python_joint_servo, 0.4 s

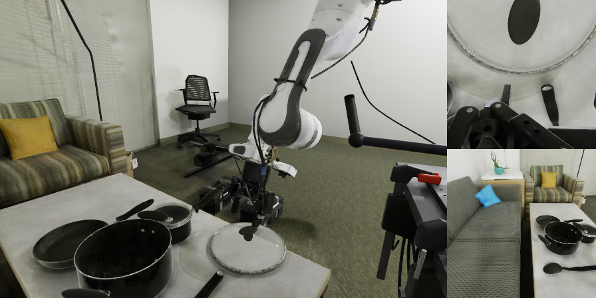R joints -40 68 21 -112 -14 176 -84, 523 -77 133, 11 27 -96, -91 42 1, 85. Camera 291 480 516, 45 -85 -29, -88 -47 0
arm.servo_j([-0.707, 1.189, 0.372, -1.948, -0.251, 3.068, -1.473])
arm.gripper.move(0.085)

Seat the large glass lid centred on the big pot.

arm.servo_j([-0.853, 1.213, 0.418, -1.932, -0.255, 3.048, -1.537])
